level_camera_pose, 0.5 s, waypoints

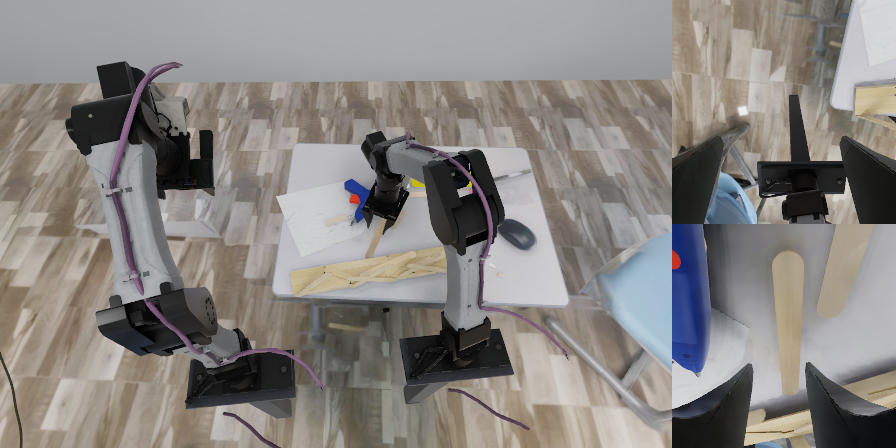R 87 832 506, -1 100 3, 90 2 -44, 39. L -288 546 414, -5 89 45, 100 1 8, 87. Camera 863, -2 85 52, 100 3 0
R522708377499600503590502456039 L428637354495589545600501508087

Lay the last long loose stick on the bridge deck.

R523710376499600503591502459040
